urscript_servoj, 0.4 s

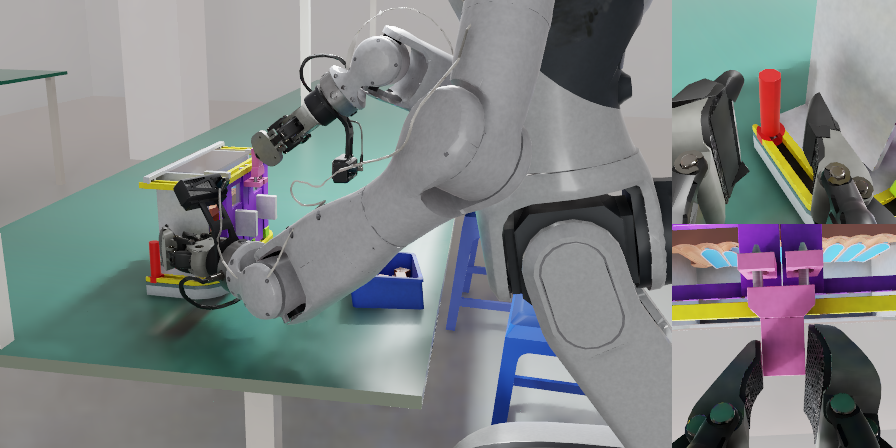R joints -86 -95 47 -112 67 -36 -64, 405 8 205, 78 5 -63, -3 100 4, 22. L joints 73 -63 -48 -62 61 -6 38, 485 176 98, 87 -49 0, -49 -87 1, 30. Camera -28 1159 452, 25 -92 -29, -97 -26 0
servoj([-1.5027, -1.6646, 0.8214, -1.9553, 1.1686, -0.6269, -1.1216]) # right
rq_move(209) # right
servoj([1.2787, -1.0930, -0.8423, -1.0845, 1.0660, -0.1127, 0.6604]) # left
rq_move(192) # left

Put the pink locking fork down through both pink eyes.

servoj([-1.5107, -1.6590, 0.8238, -1.9393, 1.1853, -0.6350, -1.0933]) # right
rq_move(255) # right
